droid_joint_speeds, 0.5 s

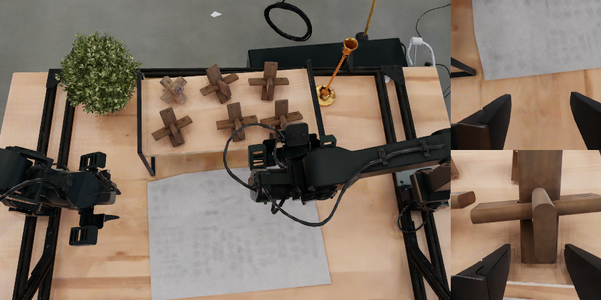R joints 5 101 76 -58 51 84, 111 -114 164, 78 12 -61, 14 -99 -3, 42. L joints -11 50 43 -54 -5 -10, -33 248 146, 0 -48 -88, -100 2 0, 45. Camera -201 26 926, 35 -2 -94, -2 -100 1

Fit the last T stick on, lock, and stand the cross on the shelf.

[0.30, -0.11, 0.27, -0.58, -0.10, 0.14, 0.46, 0.00, 0.00, 0.00, 0.00, 0.00, 0.00, 0.42]
